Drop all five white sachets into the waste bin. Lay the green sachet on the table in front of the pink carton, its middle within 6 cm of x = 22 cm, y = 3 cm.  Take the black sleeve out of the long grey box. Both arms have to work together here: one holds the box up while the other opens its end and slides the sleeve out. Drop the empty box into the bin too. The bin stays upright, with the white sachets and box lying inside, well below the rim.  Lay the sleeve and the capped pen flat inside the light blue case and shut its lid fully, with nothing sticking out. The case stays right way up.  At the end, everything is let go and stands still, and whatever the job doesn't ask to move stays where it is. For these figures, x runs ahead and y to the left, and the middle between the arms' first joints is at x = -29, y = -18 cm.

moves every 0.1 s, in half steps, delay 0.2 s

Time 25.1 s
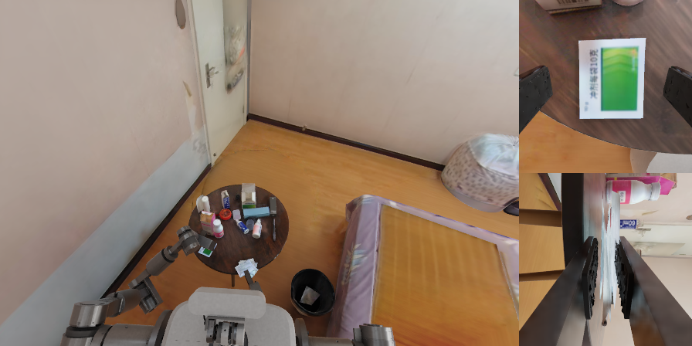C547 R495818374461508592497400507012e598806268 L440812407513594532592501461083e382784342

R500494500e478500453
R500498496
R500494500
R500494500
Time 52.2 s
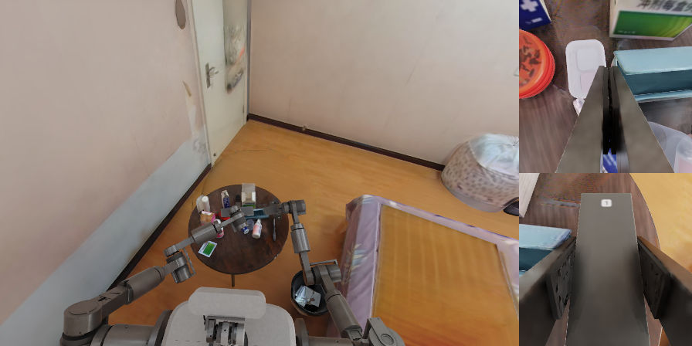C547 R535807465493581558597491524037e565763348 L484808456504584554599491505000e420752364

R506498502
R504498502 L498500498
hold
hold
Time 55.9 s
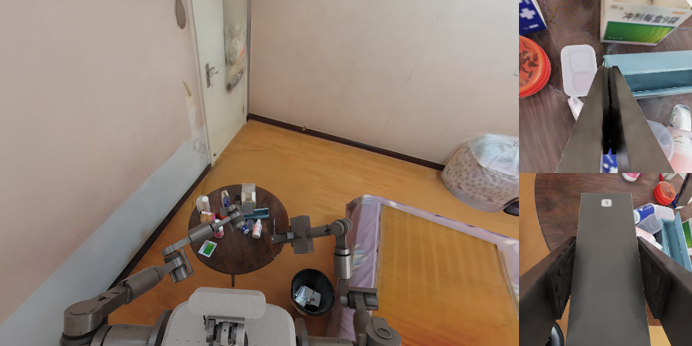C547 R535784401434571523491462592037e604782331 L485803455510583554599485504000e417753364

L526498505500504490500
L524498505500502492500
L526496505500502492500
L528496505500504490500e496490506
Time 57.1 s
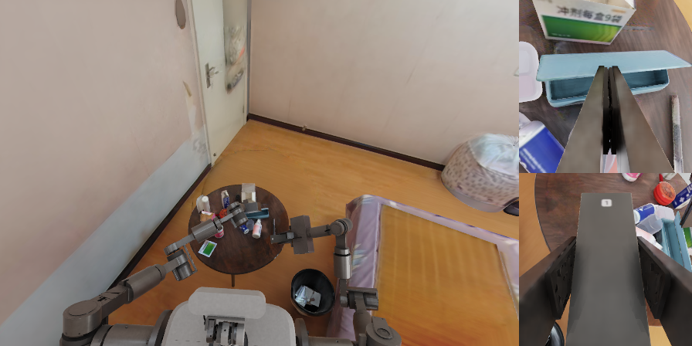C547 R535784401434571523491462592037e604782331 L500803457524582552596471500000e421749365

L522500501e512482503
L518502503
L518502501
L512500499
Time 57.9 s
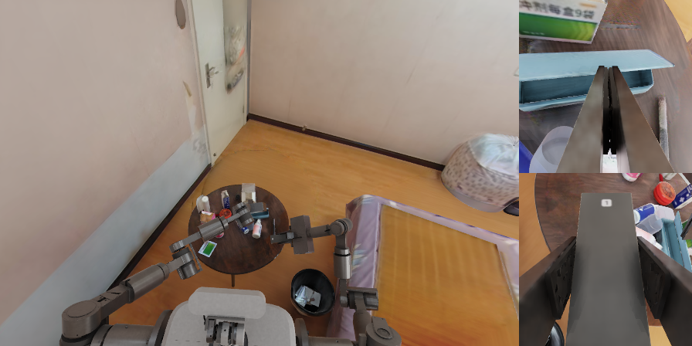C547 R535784401434571523491462592037e604782331 L506804458525582552596471500000e427744365

L504510498
L504508498
L504506498
L504506498
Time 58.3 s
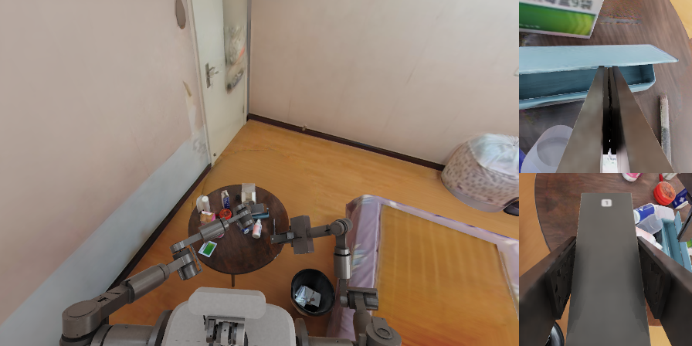C547 R535784401434571523491462592037e604782331 L507806457525582552596471500000e428745364

L502506498
L500504500
L502504500
L500504500
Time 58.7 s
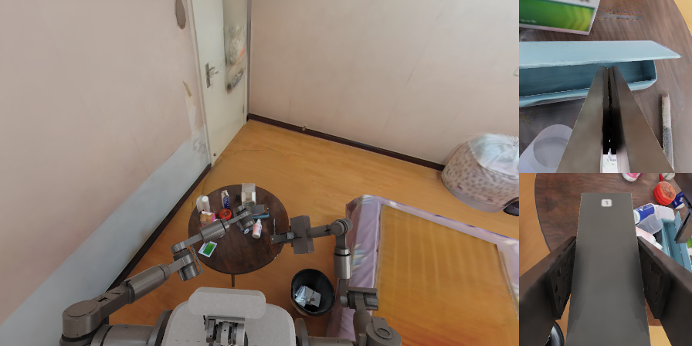C547 R535784401434571523491462592037e604782331 L508807457525582552596471500000e428745364

L500504500
L500506500
L502504500
L502504500
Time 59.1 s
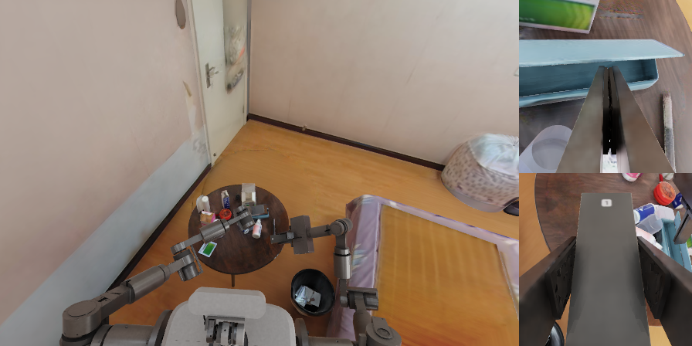C547 R535784401434571523491462592037e604782331 L508808457525582552596471500000e429745364

L500504500
L500504500
L500504500
L500506500
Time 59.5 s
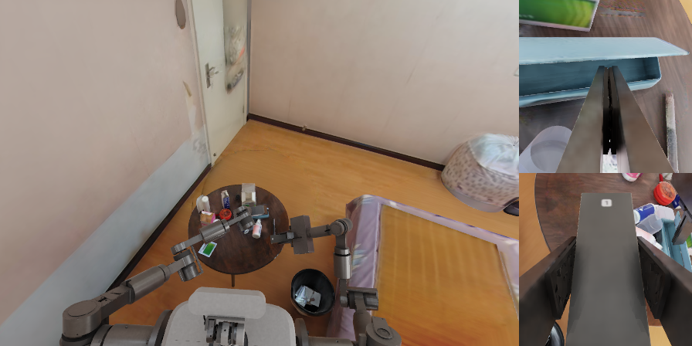C547 R535784401434571523491462592037e604782331 L508809457525582552596471500000e429745364

L500504500
hold
hold
hold
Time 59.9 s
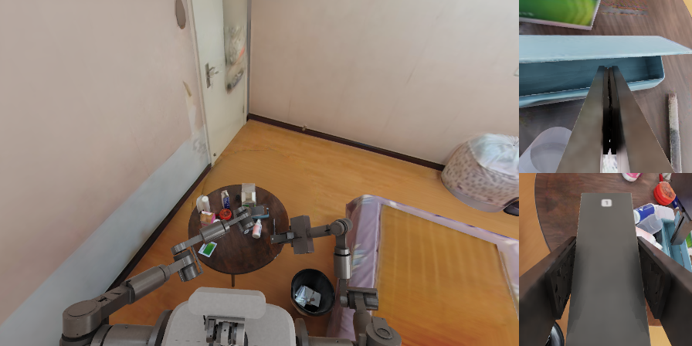C547 R535784401434571523491462592037e604782331 L508810457525582552596471500000e429745363

hold
L501498512
L501496522
L503494516
L500484510
L498476510
L498482508
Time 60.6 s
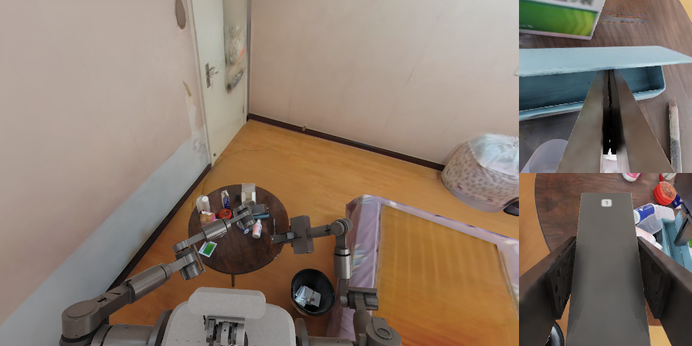C547 R535784401434571523491462592037e604782331 L508810460524582552596471500000e431742364

L500492504510504496500
L500496504518508493500
L494502502518506493500
L494502502518506493500
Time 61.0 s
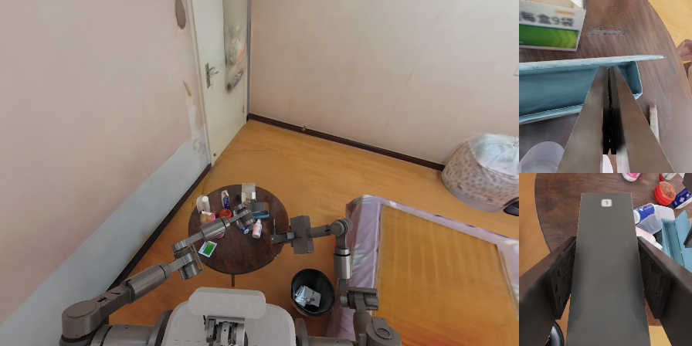C547 R535784401434571523491462592037e604782331 L510805461529578555595468496000e428744364

L495500512510504498500
L491502520
L495496518
L497500516
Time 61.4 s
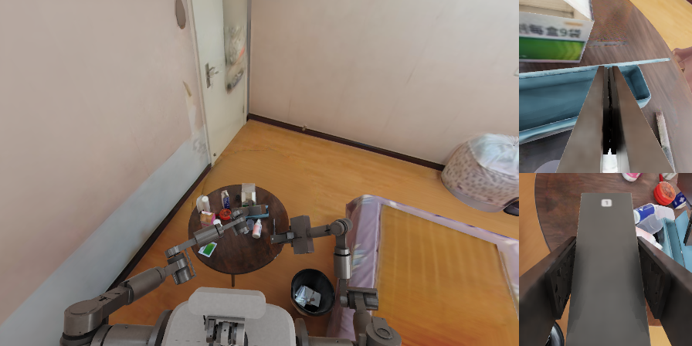C547 R535784401434571523491462592037e604782331 L508805463533571562594466490000e421752363

L499502516
L499500512
L498498500
L498494492
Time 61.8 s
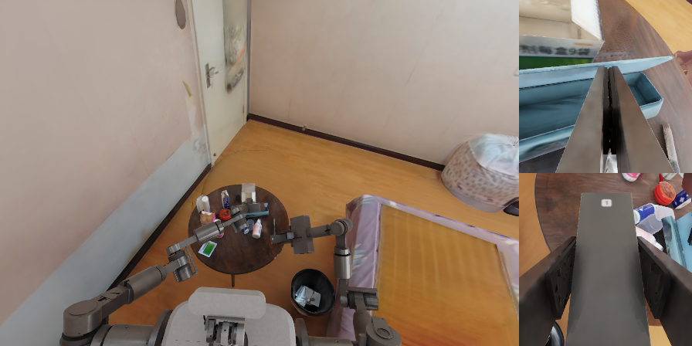C547 R535784401434571523491462592037e604782331 L506806467532572562594467490000e422750364

L498494490
L498496490
L496498492
L498498492
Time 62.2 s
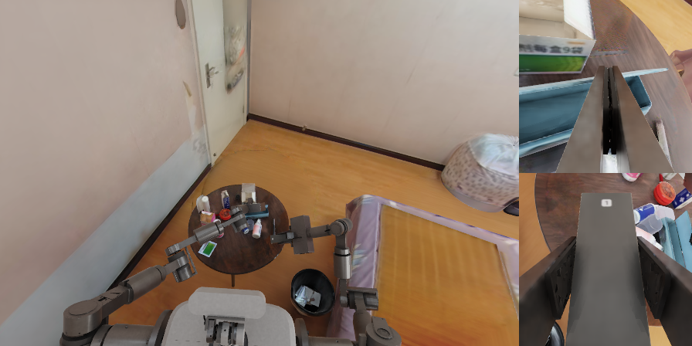C547 R535784401434571523491462592037e604782331 L508804465533571562593466490000e422750364

L498496494
L498498494
L498498494e500514492
L498498496e500514492
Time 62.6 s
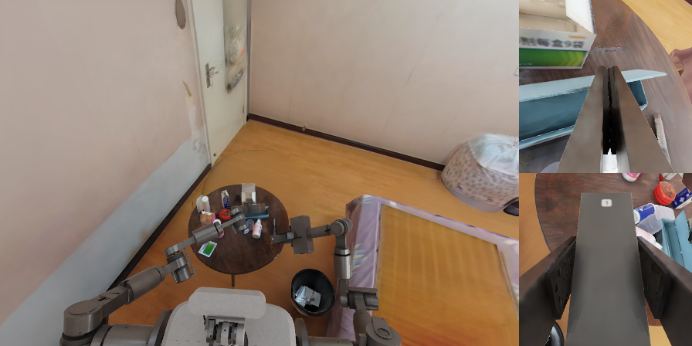C547 R535784401434571523491462592037e604782331 L507803463533571562593466490000e420752364

L498498496
L498498496
L498500496
L500498496
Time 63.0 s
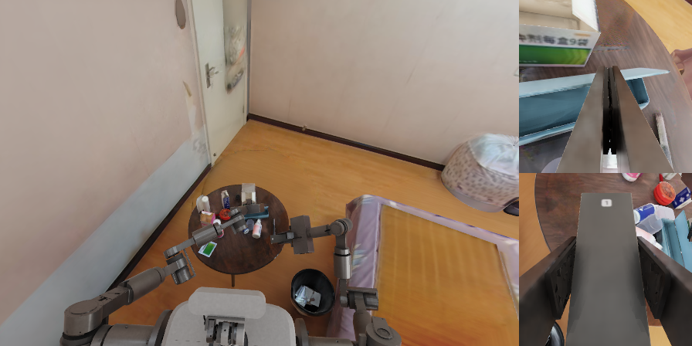C547 R535784401434571523491462592037e604782331 L506803463533572562593466490000e420753363

L500498496
L498498496
L498498496
L498498496
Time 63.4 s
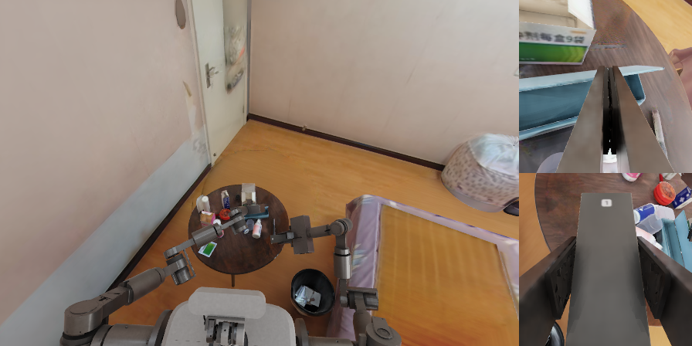C547 R535784401434571523491462592037e604782331 L507802462533572562593466490000e420754363

L498498496
L498500496
L500498498
hold
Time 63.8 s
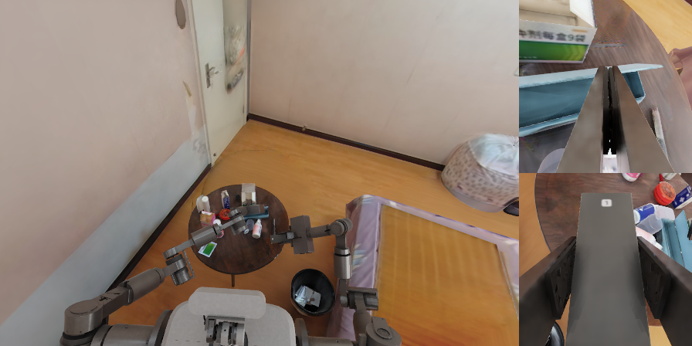C547 R535784401434571523491462592037e604782331 L506802461533572562593466490000e419755363

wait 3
L504510492
L509518486
L509518488
L504520496
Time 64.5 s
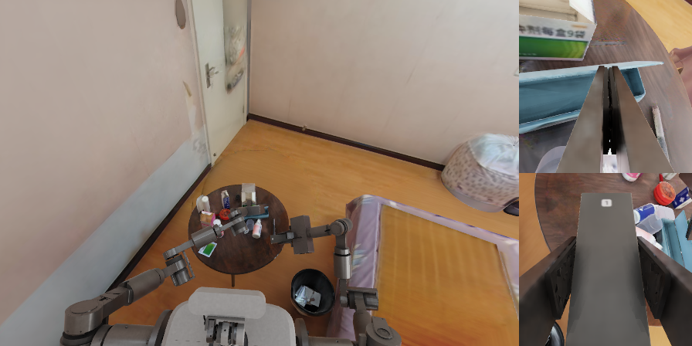C547 R535784401434571523491462592037e604782331 L507802460533571562593466490000e419755362

L498526504
L498516504
L499504512
L497500522
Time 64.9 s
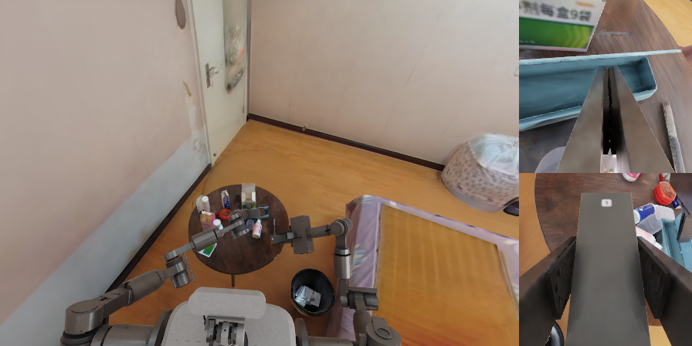C547 R535784401434571523491462592037e604782331 L506808459532572562594466490000e419757361

L497498516
L499496514
L499496518
L499494518
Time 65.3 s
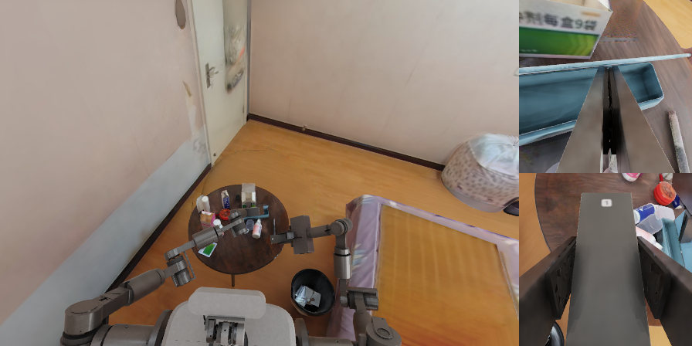C547 R535784401434571523491462592037e604782331 L506808463532572562594467490000e420755362

L497498516
L497500516
L499500514
L500492498
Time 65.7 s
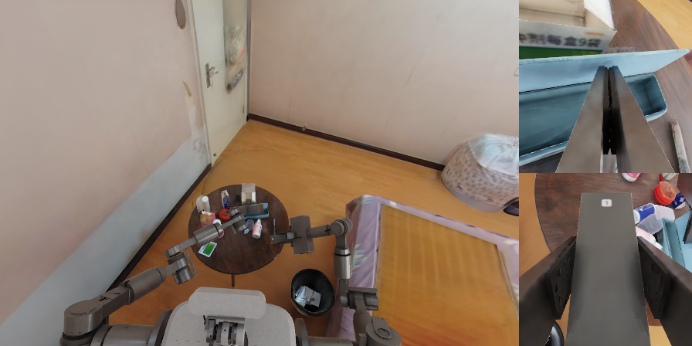C547 R535784401434571523491462592037e604782331 L505808466532572562594467490000e421752363

L497484484
L495484478
L495486478
L495488478
